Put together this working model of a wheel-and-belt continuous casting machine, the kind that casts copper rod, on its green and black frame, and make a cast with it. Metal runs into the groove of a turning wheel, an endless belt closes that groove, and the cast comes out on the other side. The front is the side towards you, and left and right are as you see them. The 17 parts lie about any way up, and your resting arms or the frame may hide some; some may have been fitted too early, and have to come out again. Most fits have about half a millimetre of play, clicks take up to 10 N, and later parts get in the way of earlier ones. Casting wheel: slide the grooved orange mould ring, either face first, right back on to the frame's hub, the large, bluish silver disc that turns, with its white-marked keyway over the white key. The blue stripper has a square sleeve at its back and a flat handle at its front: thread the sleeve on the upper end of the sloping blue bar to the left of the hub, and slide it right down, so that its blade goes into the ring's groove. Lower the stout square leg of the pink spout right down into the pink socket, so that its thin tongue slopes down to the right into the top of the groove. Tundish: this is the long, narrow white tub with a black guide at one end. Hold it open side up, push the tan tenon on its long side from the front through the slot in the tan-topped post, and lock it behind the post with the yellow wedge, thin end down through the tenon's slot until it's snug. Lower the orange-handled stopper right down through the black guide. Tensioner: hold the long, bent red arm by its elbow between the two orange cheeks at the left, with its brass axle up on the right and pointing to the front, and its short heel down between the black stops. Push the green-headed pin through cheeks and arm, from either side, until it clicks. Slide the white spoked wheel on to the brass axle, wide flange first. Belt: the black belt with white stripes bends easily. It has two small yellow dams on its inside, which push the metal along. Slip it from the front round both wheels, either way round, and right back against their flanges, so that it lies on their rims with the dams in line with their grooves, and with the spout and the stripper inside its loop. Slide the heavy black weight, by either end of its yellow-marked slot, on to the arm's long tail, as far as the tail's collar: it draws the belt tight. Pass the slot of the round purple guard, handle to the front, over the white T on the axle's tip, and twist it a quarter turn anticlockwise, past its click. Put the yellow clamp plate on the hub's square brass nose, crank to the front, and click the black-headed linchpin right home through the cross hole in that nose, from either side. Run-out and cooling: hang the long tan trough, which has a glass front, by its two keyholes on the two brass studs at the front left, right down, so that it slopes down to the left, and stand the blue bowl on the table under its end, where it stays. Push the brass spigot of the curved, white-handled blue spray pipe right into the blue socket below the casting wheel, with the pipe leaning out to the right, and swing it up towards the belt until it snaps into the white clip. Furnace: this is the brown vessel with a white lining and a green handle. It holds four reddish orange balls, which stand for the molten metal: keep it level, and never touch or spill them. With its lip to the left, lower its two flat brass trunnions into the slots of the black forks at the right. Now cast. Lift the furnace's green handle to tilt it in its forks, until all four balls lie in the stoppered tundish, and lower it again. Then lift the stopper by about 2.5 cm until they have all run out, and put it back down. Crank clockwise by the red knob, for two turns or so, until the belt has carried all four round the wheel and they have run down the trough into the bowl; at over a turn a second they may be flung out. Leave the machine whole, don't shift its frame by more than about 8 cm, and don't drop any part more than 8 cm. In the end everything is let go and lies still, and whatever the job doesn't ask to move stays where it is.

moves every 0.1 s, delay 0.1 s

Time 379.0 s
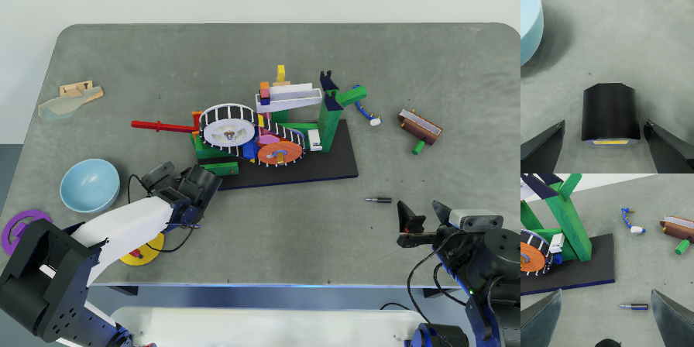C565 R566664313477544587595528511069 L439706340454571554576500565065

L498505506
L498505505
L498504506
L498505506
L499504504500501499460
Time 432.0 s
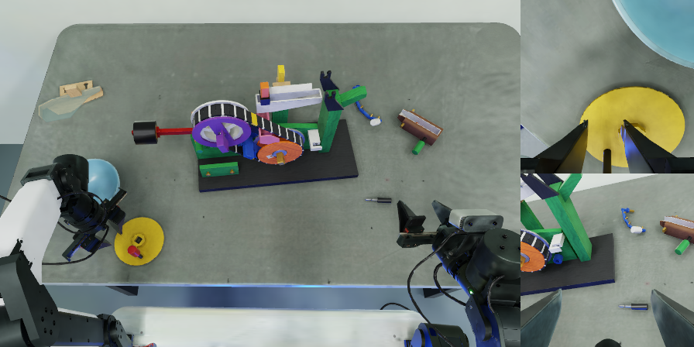C565 R566664313477544587595528511069 L416705307517598488551502586027

L510496479490490481500
L511494482492490480500
L511492484493489480500
L511490486494489480500
L511488488495489480500
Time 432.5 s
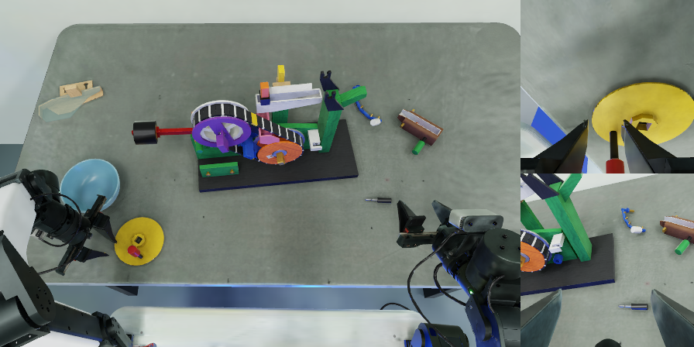C565 R566664313477544587595528511069 L416704302542590487529500596027

L511487490496489480500
L512487492497489481500
L512487494498489482500
L512488496498489482500
L513490496498491483500
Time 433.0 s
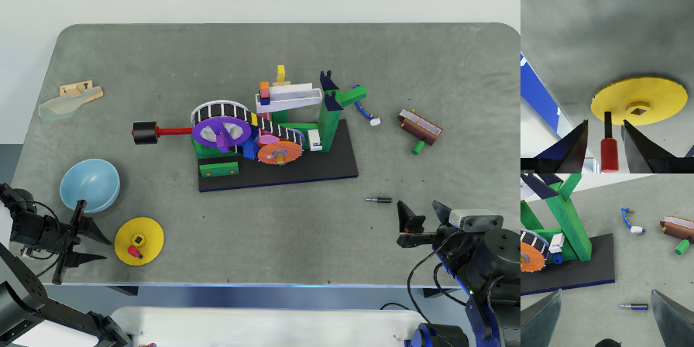C565 R566664313477544587595528511069 L416701301561579497506499600027

L514491497499492485500
L516494497499496488500
L517496496499499491500
L517498497499501493500
L517499497500502494500
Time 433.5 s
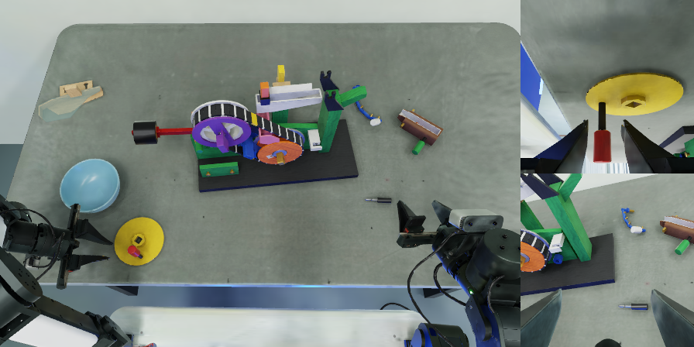C565 R566664313477544587595528511069 L417701301567574502496500600027

L515498498500502494500
L513496497500502494500
L511494497500502495500
L511494496499502494500
L511494496499502494500
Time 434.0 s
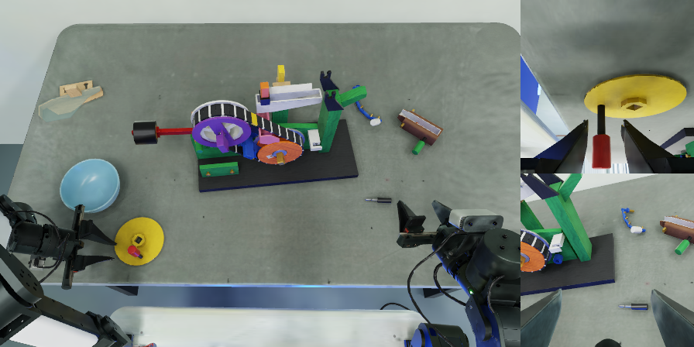C565 R566664313477544587595528511069 L419702301567574503496499600027

L511494496499502494500
L511494496499502494500
L511494496499502494500
L511494496499502494500
L509495497500502496500
L506497498500502497500
L503498499
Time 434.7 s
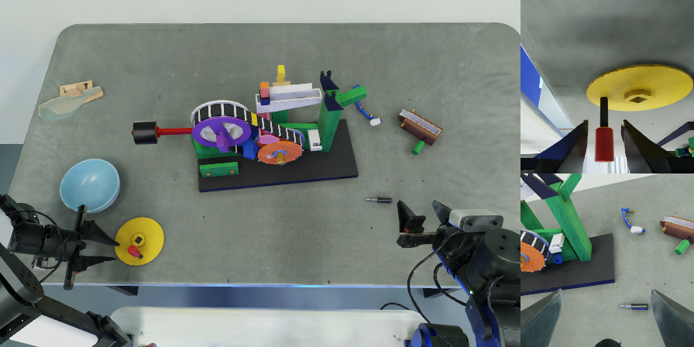C565 R566664313477544587595528511069 L421701300570571502497500600027

L502498499
L501498500
L501498500
L508504500
L514509500500502498500
L516512501
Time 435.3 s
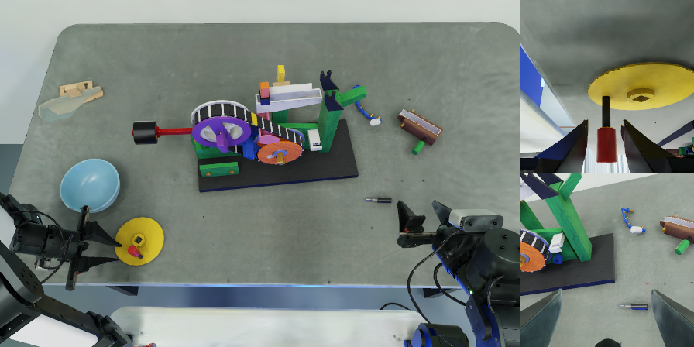C565 R566664313477544587595528511069 L424703299571570500499501600027

L512511502
L510509502
L508507502
L507505501
L506505501
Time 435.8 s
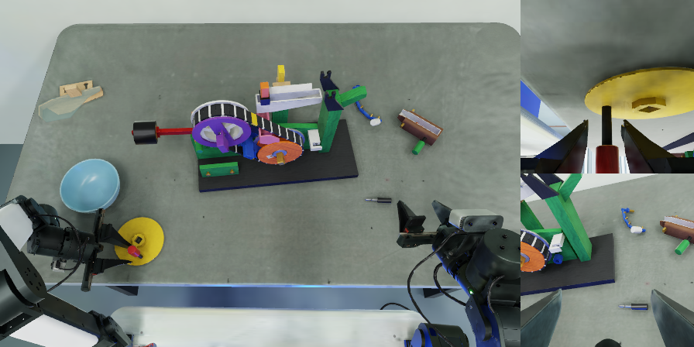C565 R566664313477544587595528511069 L428707300571570500500500600027

L506505501
L506505501
L506504501
L504502501500500499472
L502501500500500499472
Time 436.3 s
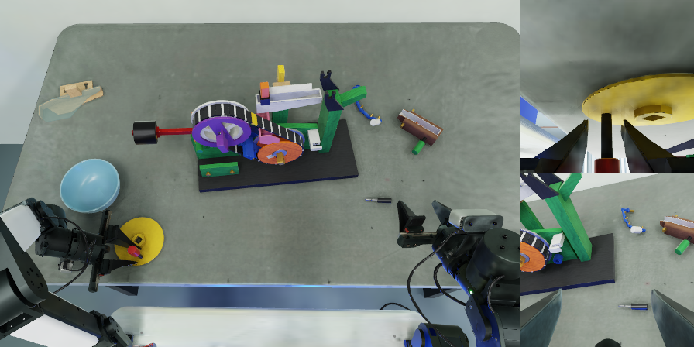C565 R566664313477544587595528511069 L430709300571570500500500600015

L501500500500500500485
L501500500500500500492
L501500500500500500492
L501500500500501500492
hold
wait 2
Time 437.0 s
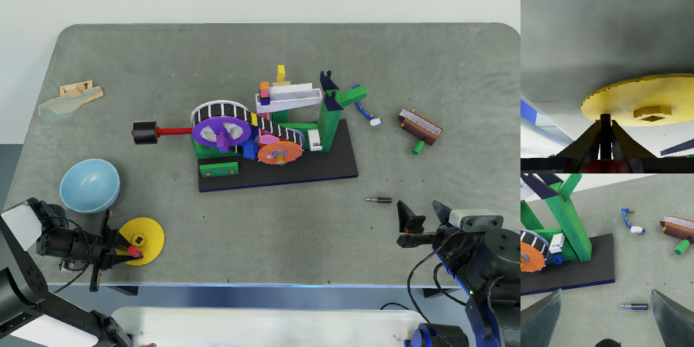C565 R566664313477544587595528511069 L430709300572570500500500600009

hold
L500492500
L500484500
L508479503504501501492
L516479505507502503492
L525485511512503504492
L530492515516503505492
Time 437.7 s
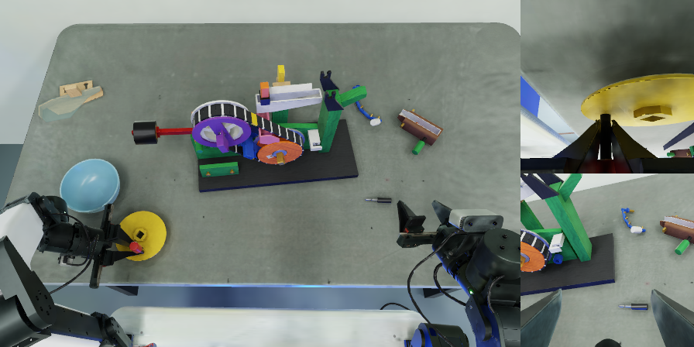C565 R566664313477544587595528511069 L435702302568573503505492600009

L532496518519504506492
L531496521520504506492
L531496522520504506492
L531496522520503507492
L531496523520503508492
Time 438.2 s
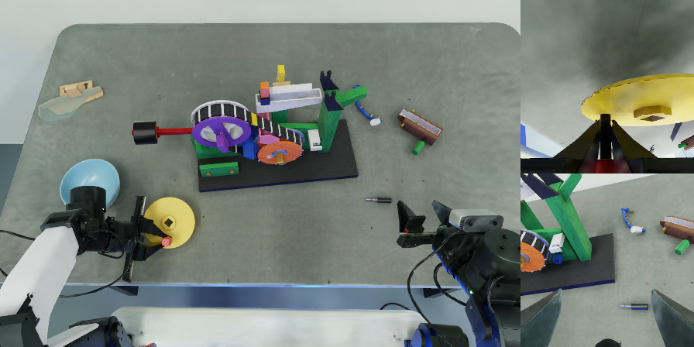C565 R566664313477544587595528511069 L451702308561577518517465592009

L530495524521503507492
L530494525521503507492
L531493525522503507492
L531492525522503507492
L531491525523503507492
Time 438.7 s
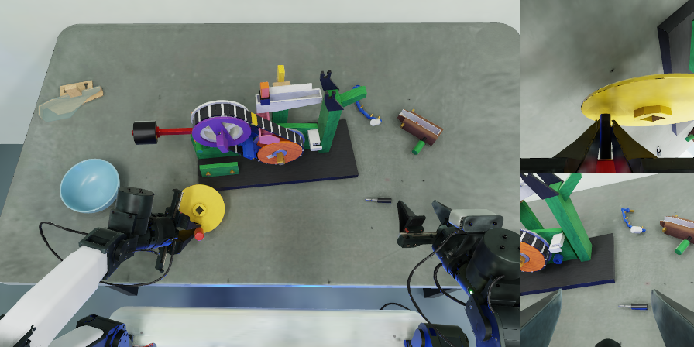C565 R566664313477544587595528511069 L466701315555576535530443576009

L531491525523503507492
L532490525523503506492
L532490525523503506492
L533489526523503506492
L533486526524504506492
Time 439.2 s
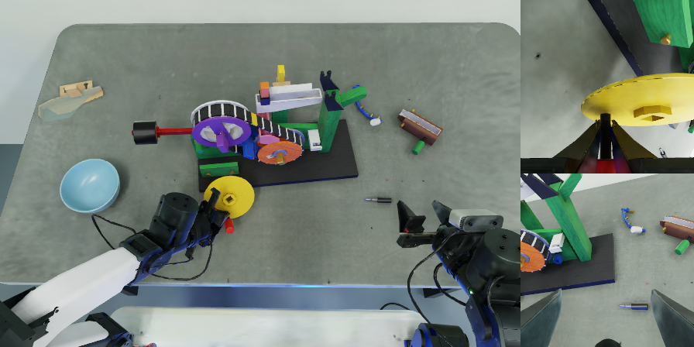C565 R566664313477544587595528511069 L481702322550570552544428554009

L534484526525504506492
L534485525525504506492
L532485524524504506492
L521486518517502503492
L518486517515502502492
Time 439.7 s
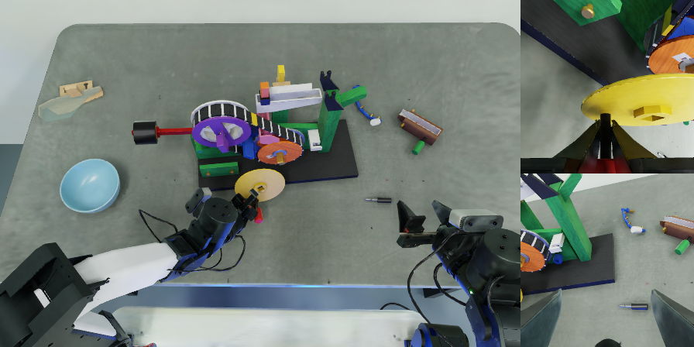C565 R566664313477544587595528511069 L496700330549557566555421527009

L517488516514502503492
L518489515514502503492
L511489511510501501492
L509490510509500500492
L509490510508500501492
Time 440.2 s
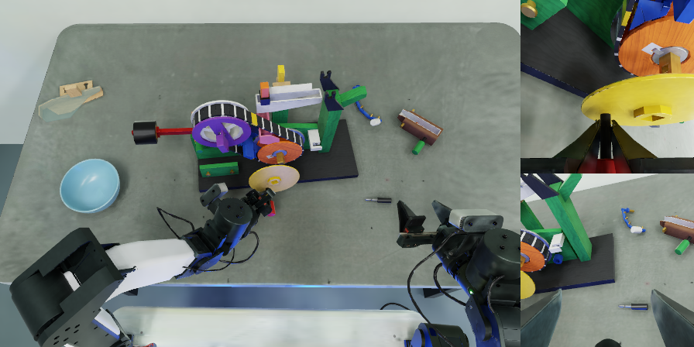C565 R566664313477544587595528511069 L502699334549550572559421515009

L510491509508501501492
L509490509508501500492
L506492509507500500492
L504491511506500499492
L503491512505500499492
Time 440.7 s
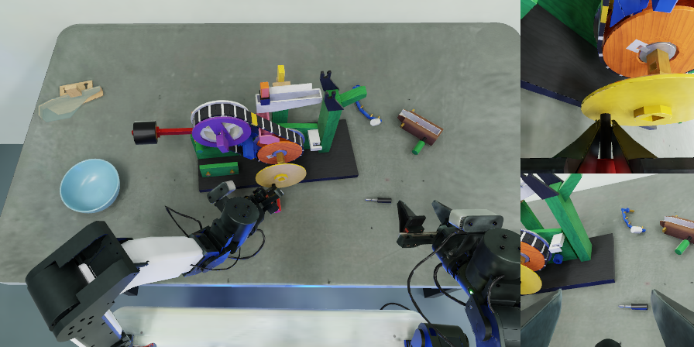C565 R566664313477544587595528511069 L505698336549547574561422509009

L502492510504500499492
L502492507503500499492
L502493504503500499492
L502494503503500499492
L501494503503500499492
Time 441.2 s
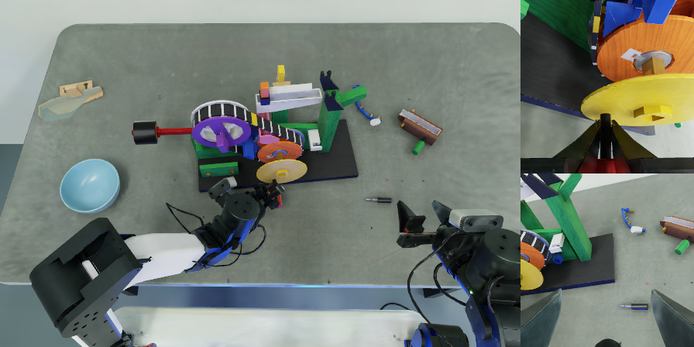C565 R566664313477544587595528511069 L505698338549546574562422508009

L501494503503500499492
L501494503503500499492
L501494503
L501494503
L501495502
L500497502
L500498501
L500498501
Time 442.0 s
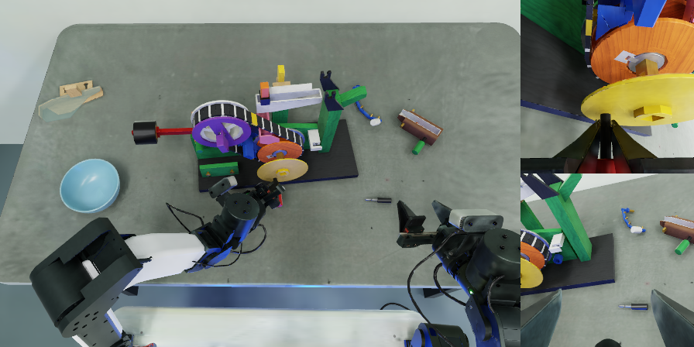C565 R566664313477544587595528511069 L505697338549544575561421506009

L500499502
L500498502
L500498501
L500498501
L500498501
L500498501
L500498501
L500498501
L500498501
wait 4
L500498504500500499492
L500498507500500498492
L500499505
L500501504
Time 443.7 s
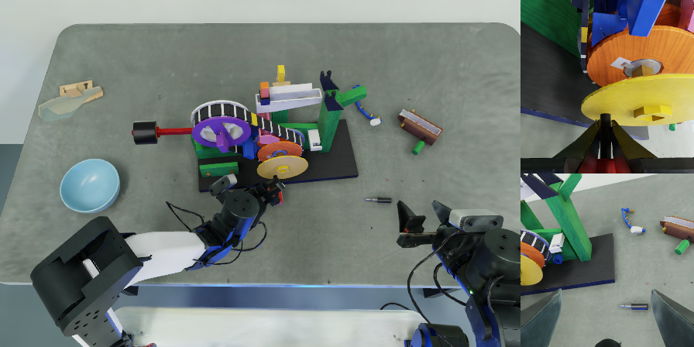C565 R566664313477544587595528511069 L505696340549543576560420506009

L500501505
L500501504
L500502501
L501503500
L501503499
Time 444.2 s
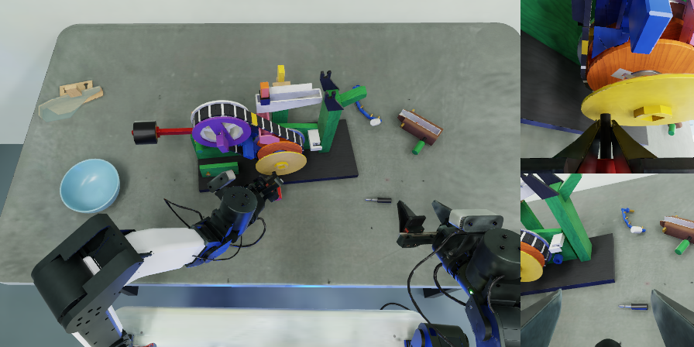C565 R566664313477544587595528511069 L505696342549543576560420506009

L501502499
hold
L500502499
L500502499
L501502499
hold
hold
L501502499
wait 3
L500502500499500499492
L500502500
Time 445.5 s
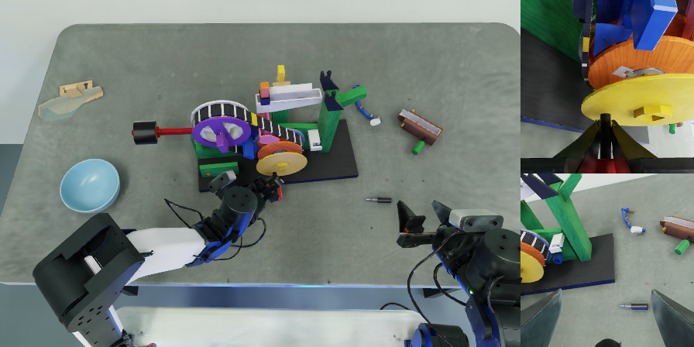C565 R566664313477544587595528511069 L505696342550543575560420506009

hold
hold
hold
hold
hold
L499501503
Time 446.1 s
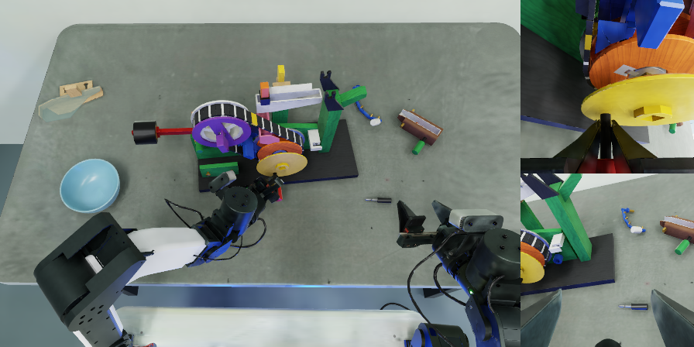C565 R566664313477544587595528511069 L505696342550543575559420507009

L499501505
L499500507
L500498508
L500499506
L500500506
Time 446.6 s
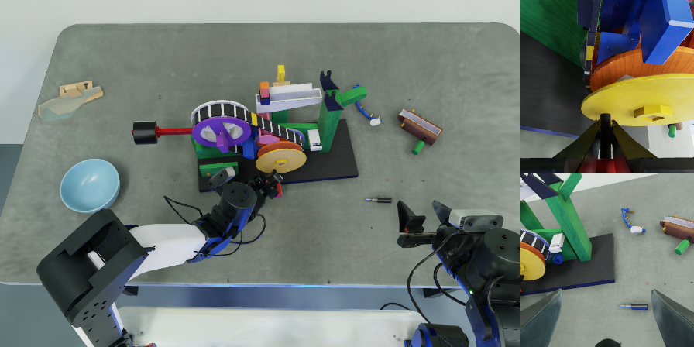C565 R566664313477544587595528511069 L505697344550543575558419508009

L499499507
L499499506
L499499506
L499499507
L500499507
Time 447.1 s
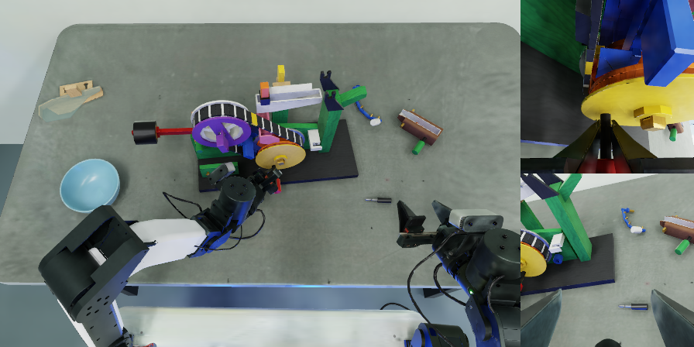C565 R566664313477544587595528511069 L505697347550543575559419508009

L500499504
L500499502
hold
hold
R500502501500497498462 L501499501501501501514
R501504502499495497462 L501499501501501501514
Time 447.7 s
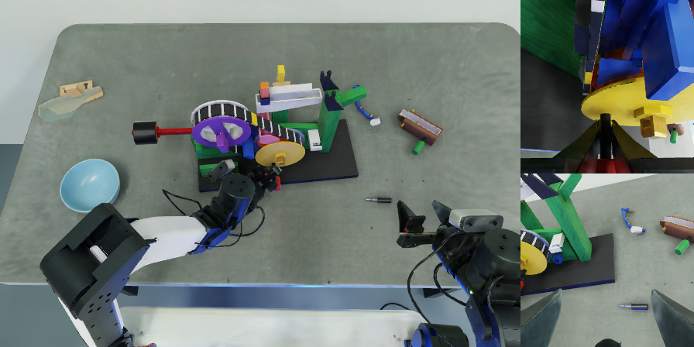C565 R566664314477544587595528511057 L505697348550543575559420507010

R500506503499492495475 L500499500501500500511
R499506503499491494494
R499505504500490493500 L495500493
R500505504500489493500 L491498487
R501507504500488493500 L484491480500500503540
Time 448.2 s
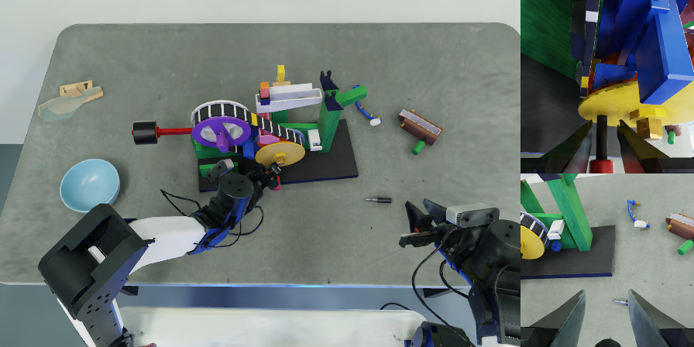C565 R567667315471549582596520522032 L503695347551542575558419506021

R500507504500487492500 L478488477500500504540
R500508504499487492500 L471489478501500507535
R500507504499487492500 L467491481502500510515
R500507503499488493500 L467492484503500511505
R500508503499487492500 L466492485503500511500
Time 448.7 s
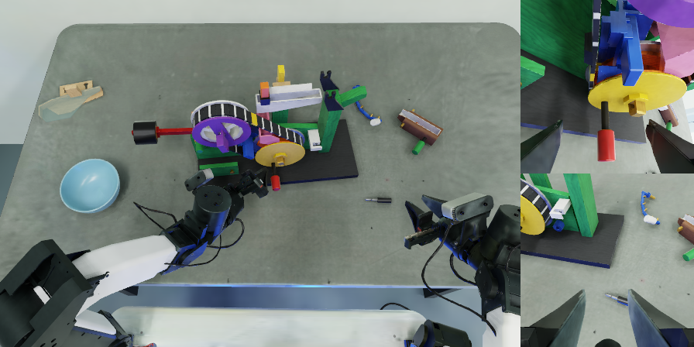C565 R568671317463555575592509538032 L492687338548542577564423502069

R501509503499487492500 L465493485503500512500
R501509503499486492500 L465492485503500512500
R500509503499486492500 L465493484503501512500
R500509504499486492500 L465493484502501512500
R500509503499486492500 L466493484502501512500
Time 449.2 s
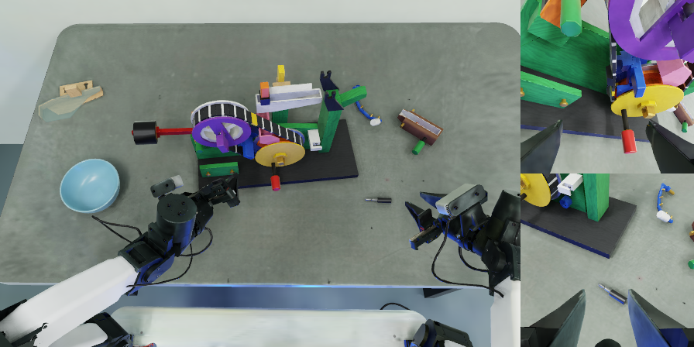C565 R570676319458562566584499555032 L476680332542543580574433497069

R501509503499486492500 L466493483502501512500
R500509503498486493500 L466494483502501513500
R500509503498486493500 L467494483502502513500
R500510502498486493500 L467494483502502512500
R501510502498486492500 L466494482501502512500
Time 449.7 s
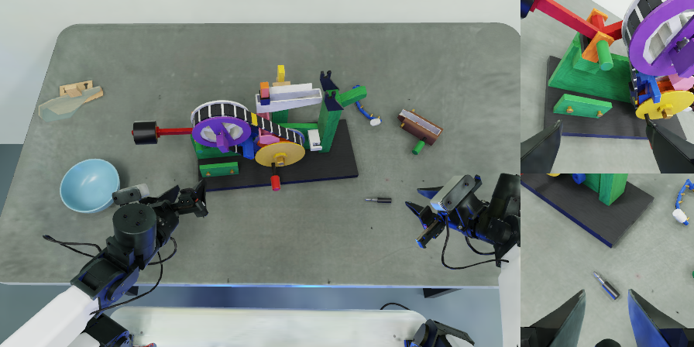C565 R571680322454569556570490571032 L459673326535543583584446493069

R501511502498487492500 L467494482501502512500
R501511502498487492500 L468492482502502512500
R501512502498486491500 L469490483503503511500
R501511502498487492500 L474491485502503510500
R502512503497485491500 L476492485502503510500
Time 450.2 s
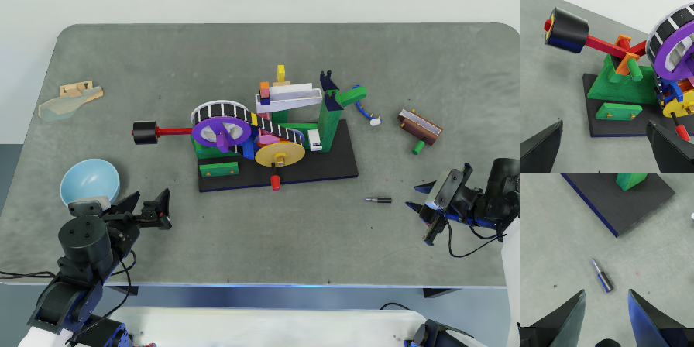C565 R573684324454577545553483583032 L443667320528544586591460491069

R502514503497483490500 L476491485502503509500
R503516503496481488500 L480492487502503508500
R503517503496481488500 L488494489501503506500
R502518504496481488500 L496497493500503503500
R501518502496483490500 L501499496
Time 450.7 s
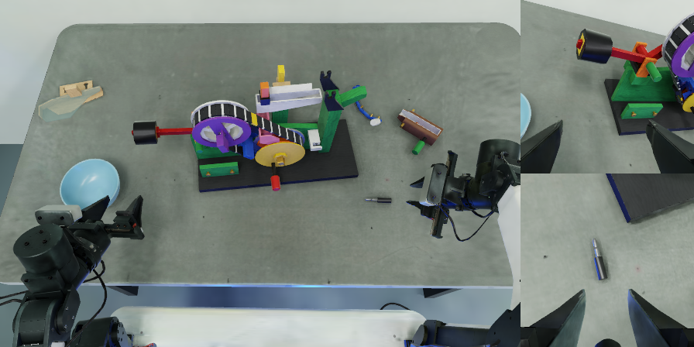C565 R576691328460587530525479595032 L434664316524544587595470488069

R500513500497488494500 L502500497
R499511499497491495500 L502500498
R498510500497491495500 L502500498
R498510499497493496500 L501500498
R498509498497496499500 L501500498
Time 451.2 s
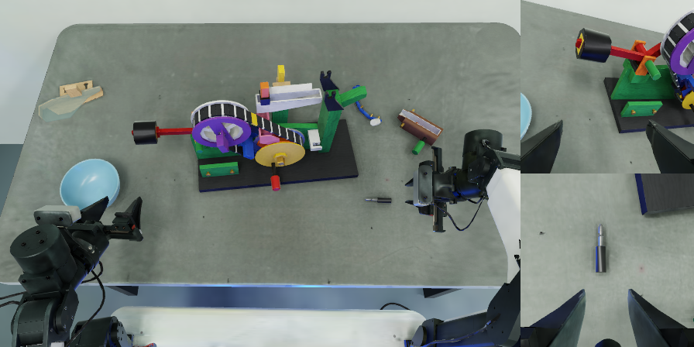C565 R577696330465591522508479598032 L434664316525544586595470487069

R496508498 L502500498
R495509498 L501500498
R495509498
R495509498 L502500498
R496506497 L502500498
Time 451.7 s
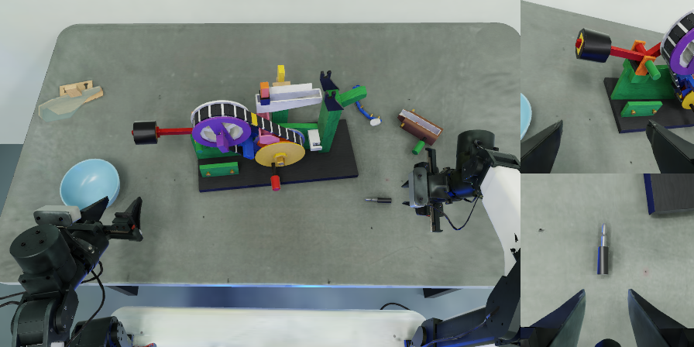C565 R576699330465591521505480598032 L434664316525544586595470487069

R497504497 L501500498
R498503496
R498503496
R498503496
R498503496
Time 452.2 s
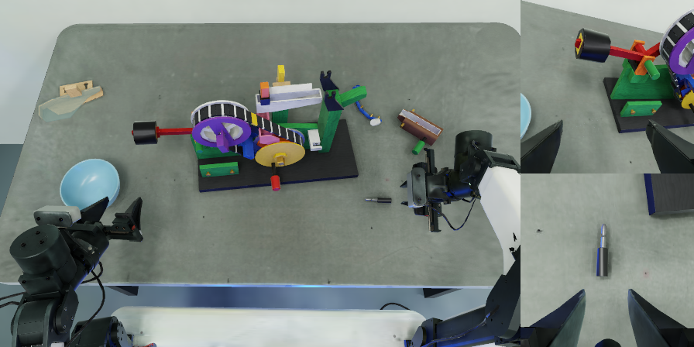C565 R575699330465591521505479598032 L434664316525544586595470487069

R498503496
R498502496
R498501498
R498500498
R498500498
R498500498
R499500499
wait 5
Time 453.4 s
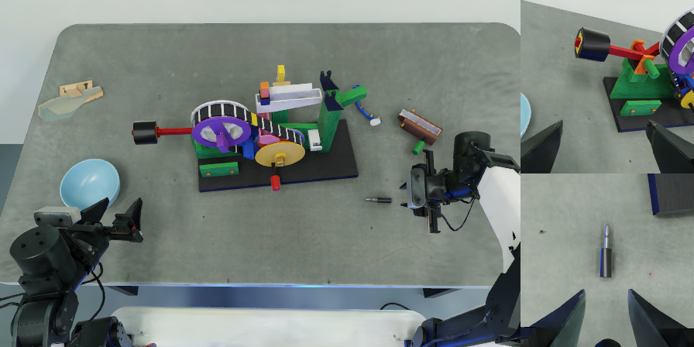C565 R575700329465592520506481598032 L434664316526544586595470487069

hold
hold
R496507501
R494516503
R493519505501501500500
R494516506
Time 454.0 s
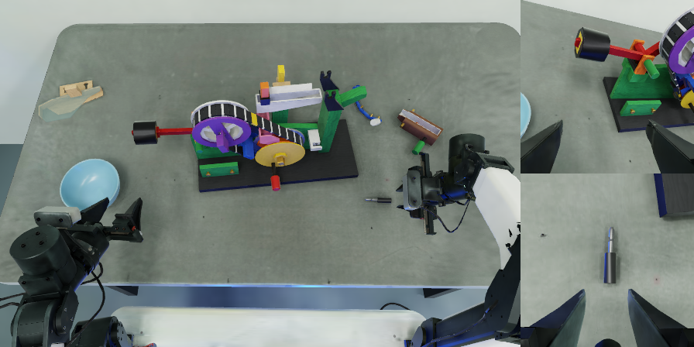C565 R573705329464591518506483598032 L434664316526544586595470487069

R496513506
R497511504
R498509503
R498508503
R498508503
